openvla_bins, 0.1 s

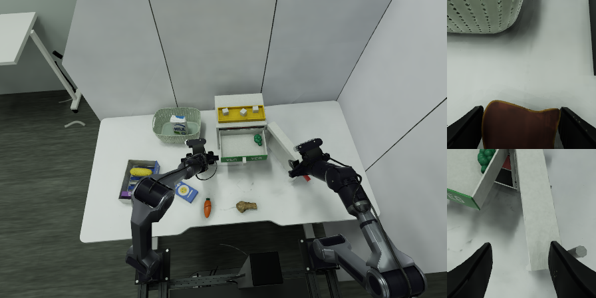R 259 39 896, -27 -17 95, 90 -38 19, 48. L -99 36 1126, -4 -7 100, 100 -8 3, 63. Camera 1038, -2 -48 -88

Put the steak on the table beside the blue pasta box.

128 128 128 128 128 128 123 128 129 130 128 128 128 58
